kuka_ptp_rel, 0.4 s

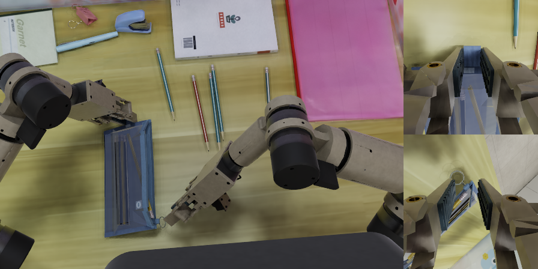R joints 159 -112 26 71 68 -81 26, 243 63 90, -26 56 -79, -73 43 54, 23. L joints 23 101 -53 -65 -39 94 -47, 458 155 43, 10 -40 -91, 1 -92 40, 17. Camera 99 27 901, 34 -3 -94, -8 -100 0

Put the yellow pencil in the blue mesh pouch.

R: PTP_REL {A1 -5.94, A2 2.57, A3 -6.84, A4 12.18, A5 -14.28, A6 3.03, A7 -13.60}
R: GRIP(40.5)
L: PTP_REL {A1 0.07, A2 -0.03, A3 -0.03, A4 -0.10, A5 0.04, A6 -0.03, A7 -0.06}
L: GRIP(0.0)
